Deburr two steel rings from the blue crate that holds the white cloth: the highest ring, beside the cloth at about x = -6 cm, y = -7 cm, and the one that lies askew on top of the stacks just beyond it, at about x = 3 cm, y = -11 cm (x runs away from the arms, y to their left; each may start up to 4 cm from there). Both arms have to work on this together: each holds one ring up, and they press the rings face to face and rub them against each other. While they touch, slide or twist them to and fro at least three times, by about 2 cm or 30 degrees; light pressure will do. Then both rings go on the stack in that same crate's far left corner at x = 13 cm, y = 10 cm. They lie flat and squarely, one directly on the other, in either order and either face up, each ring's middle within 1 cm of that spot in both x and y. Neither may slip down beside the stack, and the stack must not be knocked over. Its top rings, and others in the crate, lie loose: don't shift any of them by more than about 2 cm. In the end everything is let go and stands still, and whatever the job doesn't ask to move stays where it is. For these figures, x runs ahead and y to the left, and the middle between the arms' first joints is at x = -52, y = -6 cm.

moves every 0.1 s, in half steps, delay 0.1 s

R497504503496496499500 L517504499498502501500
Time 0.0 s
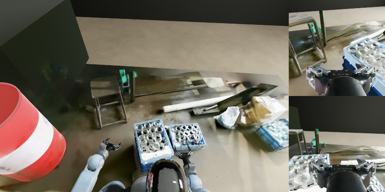C550 R583793368492526596600499509103e590771204 L448796376524559577595503468104e405749231

R492508506493492496500 L536510498
R488508511491486493500e576500526 L559512498495504503500e470484539
R485512515490482493500e588500533 L572518496493504504500e461478556
R487512515490484491500 L570514497495506505500
R485514515488484492500 L570516495493506502500
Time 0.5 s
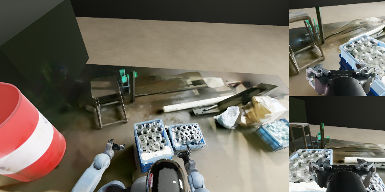C550 R581796369484534593598495519103e602772209 L459799376523563574594504467104e401747239

R484514514488482492500 L571514498493506504500e484506564
R485512516488482492500 L578514497493506504500e484506572
R491510510491490495500 L554508499497506503500
R490508512493488494500e548496537 L555510497496506501500
R485518510488484492500e563492547 L561514499495504505500e497514568
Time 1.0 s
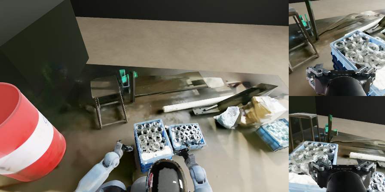C550 R577800372474545586594492533103e612774219 L474804375524568569593505463104e399751253

R487516515486482490500 L577516499495506503500e493506590
R488510511493488496500 L554508499498506501500
R490510512493488496500 L551510498495504503500
R485518510487484494500e556486558 L561516499493504504500e510514582
R487514517488482490500e565480571 L575516499493506504500e516512596
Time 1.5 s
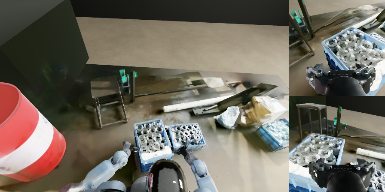C550 R574804375466555576588491546103e624772230 L488808374523573564592505461104e400754268

R494510513491488493500 L547508503497504503500
R491512510491488495500 L552508500497506503500
R487518511488484492500 L561518499495504505500e531518573
R487518515486482490500e601416599 L575518499493506504500
R497512512492490491500e565436571 L547510503497504503500
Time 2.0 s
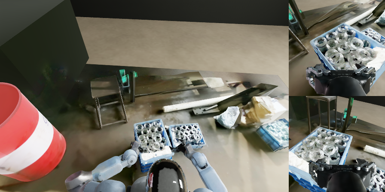C550 R570807377459564565581492559103e640764246 L504812373523577559590506457104e406759286

R497510512493490494500 L548510501497504503500
R487514509489486495500 L559518498495504505500e543512568
R494512515490486493500e537444575 L573516498493506504500e553514576
R501510511494492492500 L547510503497502503500
R502506509497496495500 L539508503497502503500
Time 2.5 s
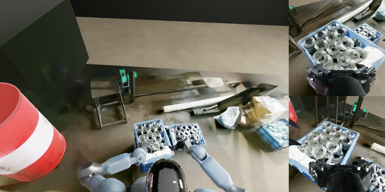C550 R568810380457572554573493568103e652751264 L519816372523581554588506454104e417763302

R497506503497496497500 L538514498495502503500e532496549
R501504504497496497500e511474526 L541510501497504503500e528486556
R501504504e512474522 L529506506
R503502505499498498500 L527506501498502501500
R501502502 L515506500e509480536
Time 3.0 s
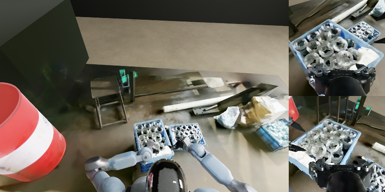C550 R567811381456574551571493570103e654746269 L528818372522583551587507452104e424763312

L512504503e504468543
Re511474513 L511502505
Re514468516 L515504500499502502500
R504500501 L513504499e513478535
L513504499498500501500e511468543
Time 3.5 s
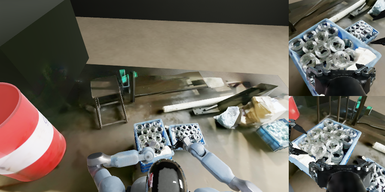C550 R567811381456574551571493571103e656742272 L531820371522584550587506451104e426760318

L509500505
Re508480509 L505498504
Re508480509 Le501490511
Le499490510
hold
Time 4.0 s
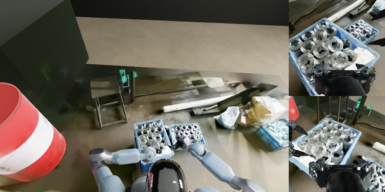C550 R567812381456574551571493570103e656740273 L533820371521584549587507451104e427756322

hold
hold
L502508507
L507518512
L511530520501500502491e515482527
Re507480510 L516538525501500502491e522478533
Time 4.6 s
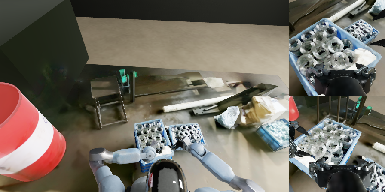C550 R567811381457574551571493570103e656739273 L534822373521584549587507451103e428755324

Re509474513 L513538529501502502488
L509540526502500501493
L504532516
L501528504e510488515
L501522502e507484519
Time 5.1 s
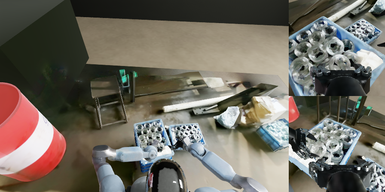C550 R567811381457574551571493570103e658736275 L536831378521584550587507451091e432754328

Re505480510 L500516506
Re505480510 L501510504499500502460
L502504501499500502460
L500500500500500500460
L500500500500500500460
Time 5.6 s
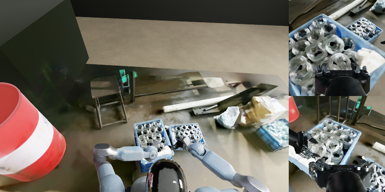C550 R567811381456574551571493570103e658734276 L537833379521584550587508451073e433752330

L500500500500500500460
L500500500500500500460
L502482501
L503466503
L489446516499498489490
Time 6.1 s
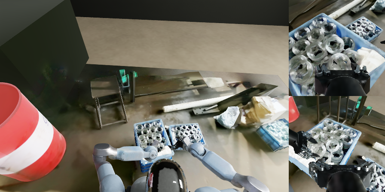C550 R567811381456574551571493570103e658734276 L536832378520585549587507451073e431751329

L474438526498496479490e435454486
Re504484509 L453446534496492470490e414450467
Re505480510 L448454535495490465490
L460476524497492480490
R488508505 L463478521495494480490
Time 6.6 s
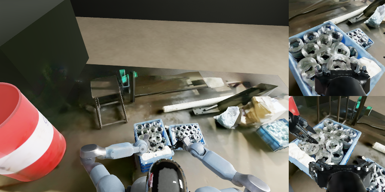C550 R567811381456574551571493571103e658732278 L526820385536580548589486457059e415741322

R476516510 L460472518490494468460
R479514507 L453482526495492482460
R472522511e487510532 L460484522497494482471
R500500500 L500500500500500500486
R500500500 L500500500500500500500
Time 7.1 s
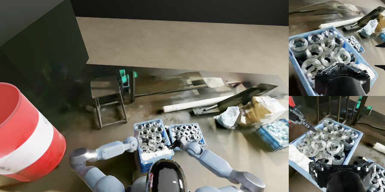C550 R562814382456574551570494571103e657734282 L517817390545576547588471462000e406736314

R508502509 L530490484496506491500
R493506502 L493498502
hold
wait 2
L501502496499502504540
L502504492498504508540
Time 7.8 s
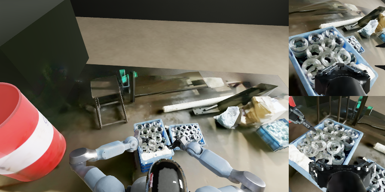C550 R563814383457574551571493570103e657734282 L521816387549575544586467460004e406737315

L505504489496506513540
L504508485495508519540
L509506482494510521540
L509504484495510519540
L508504488496508515538
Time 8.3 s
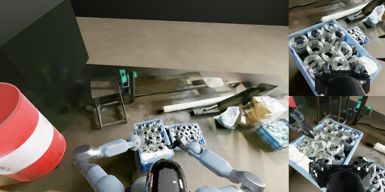C550 R563814383457574551571493570103e657734282 L522818384540584537587478456072e410736320

L502504494498504508525e513474527
L502504494497504510513e514468531
L498504493498506516500
L504502493499506512500
L504504493497504510500
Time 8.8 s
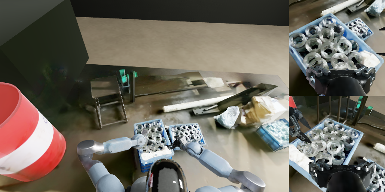C550 R563814383457574551571493570103e657734282 L523819381531589532587487452103e415732328

L502506494497504510500e519468528
Le512468522
L497498503
hold
hold
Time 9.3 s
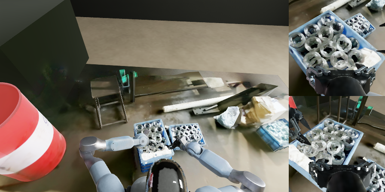C550 R563814383457574551571493570103e657734282 L523820380528591531586490451103e418729332

hold
L503508505
L508516509
L513532514500500500491
L516544517498500499491e527500522
Re504484509 L514548516498498499489e529496523
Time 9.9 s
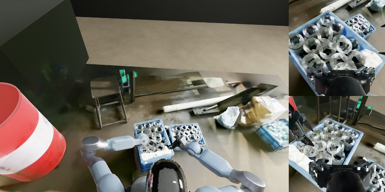C550 R563814383457574551571493570103e657733282 L526825382529591530586489450097e421730333

Re503480511 L509542519500498500493
R507496504 L505534510
R507496504 L501528502
R505496504 L502524499e512496510
R503496503 L502522499e513492512
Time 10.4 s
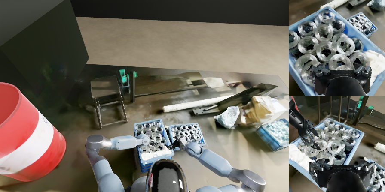C550 R562815383456574550570493571103e657731284 L528832385529591531587489451091e425731336

R503496503 L499510502501502502460
R503496503e502486507 L499502502501500502460
R503496503e502486507 L501500502500500500460
R505496504 L499500502500500500460
R505496504 L499500502500500500460
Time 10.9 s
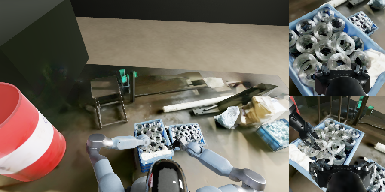C550 R562815383456574550570493571103e657730285 L528834385529591530587489451072e426730337

R505496504 L500500500500500500460
R503496503 L501484504
R503496503 L500470508
R503496503 L493450519501498490490
R503496503 L483440524499494481490
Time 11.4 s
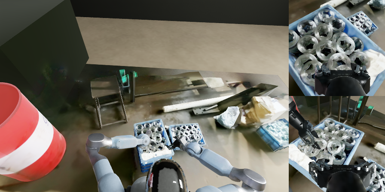C550 R562815383456574550570493571103e657730285 L527831385530591530587488451072e425728336

R503496503 L466448524497488474490
R501498502e502484509 L465454519497488468490
R490504505e497490518 L459462520495486467490e437480445
R483510510 L460466518495486467490e444484447
R463522512502500501500 L459464520497488468490
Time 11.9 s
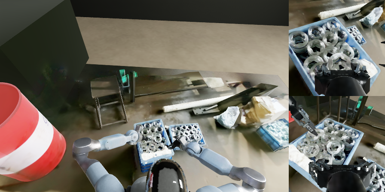C550 R561815384457574551571493570103e657729287 L519819389549582530584463461072e410723325

R458528515 L460470518496488472490
R465526507 L471480515497490480490
R477520508 L482484512498494485490
R479520509e485502529 L488484507498496487490
R478518504e487500530 L485486510499494489490
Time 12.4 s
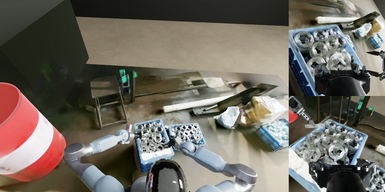C550 R553820387456574552571493570103e653734293 L512813392563571532578445469072e402722316

R485510508 L490488507500496492490
R487508509 L492490506500496492490
R490508505 L495492505500498494490
R491508504 L495492505499498496490
R489510503e493494519 L496490505500498494490
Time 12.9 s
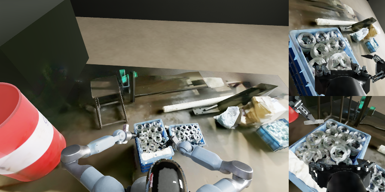C550 R549822388457574552571492570103e650735298 L509811393566567533575440472072e400721313

R485510502e491492523 L495490505500498492490
R490506505502500499500 L493494504500498494490
R496502505 L496496505
L501494504
L503494503
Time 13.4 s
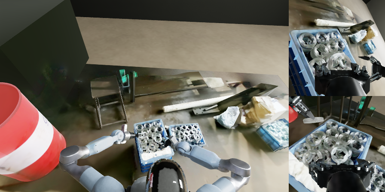C550 R547823389457573552571492570103e649734301 L508810394568565533573437473072e399721311

L503496503
L503496503
L504496501
L504496501
L504496501
L504496501
L504496501
L504496501
L502496501
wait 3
R494508507
R488514511
R481524522498500499490
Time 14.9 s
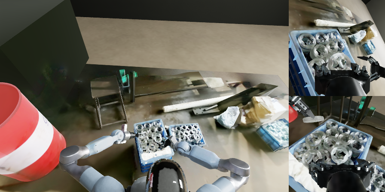C550 R546825390457573552571492570103e647736303 L508810394569565534573437473072e399721311

R479532529499500498490
R479534529501500498488
R485534525500500500493
R493530517e481502524
R499524510e486498519
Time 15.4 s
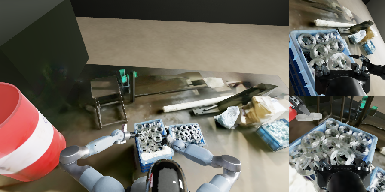C550 R541832396456573552570492570089e642740308 L508810394569565534573437473072e399721311

R501516511
R499512510
R500506506501500498460
R500504500498500499460
R500502500500500500460
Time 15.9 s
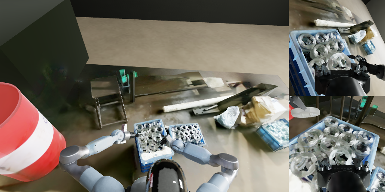C550 R540836397457574552571492570075e639740311 L508810394569565534573437473072e399721311

R502500501500500500460
R502500501500500500460
R502500501500500500460
R502482499
R501466496
